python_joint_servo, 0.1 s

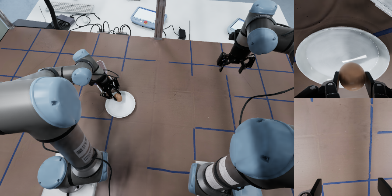R joints 80 -86 91 -90 -95 -8, 515 -354 285, -11 -5 -99, -4 -100 6, 88. L joints -77 -103 -120 -68 65 -50, 441 222 66, -20 -49 -85, 92 -38 0, 42. Camera -18 12 933, 47 3 -88, 9 -100 1
right.servo_j([1.394, -1.494, 1.581, -1.576, -1.650, -0.132])
right.gripper.move(0.088)
left.servo_j([-1.342, -1.789, -2.088, -1.179, 1.129, -0.872])
left.gripper.move(0.042)

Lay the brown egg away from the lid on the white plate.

left.servo_j([-1.344, -1.800, -2.098, -1.159, 1.130, -0.872])
left.gripper.move(0.026)
